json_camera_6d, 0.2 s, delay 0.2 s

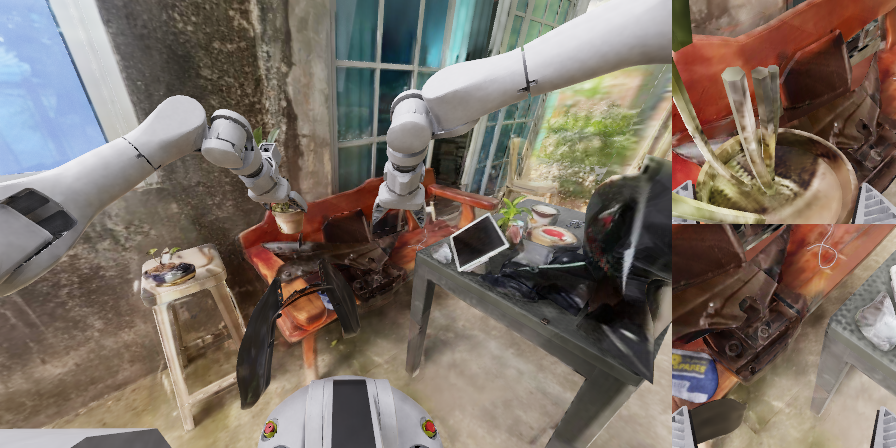R 174 -5 696, 15 50 85, 97 9 -23, 119. L -151 -50 761, 13 31 94, 98 6 -16, 107. Base. Camera 549, -2 -89 -45
{"right": {"position": [0.174, -0.005, 0.696], "rotation": [0.192, -0.863, 0.467, 0.969, 0.093, -0.227], "gripper": 0.119}, "left": {"position": [-0.151, -0.050, 0.761], "rotation": [0.109, -0.947, 0.301, 0.985, 0.063, -0.161], "gripper": 0.107}, "base": [0.000, 0.000, 0.000]}

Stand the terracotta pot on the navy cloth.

{"right": {"position": [0.174, -0.005, 0.696], "rotation": [0.190, -0.863, 0.468, 0.970, 0.091, -0.226], "gripper": 0.119}, "left": {"position": [-0.151, -0.050, 0.761], "rotation": [0.109, -0.947, 0.301, 0.985, 0.062, -0.161], "gripper": 0.096}, "base": [0.003, -0.001, -0.014]}
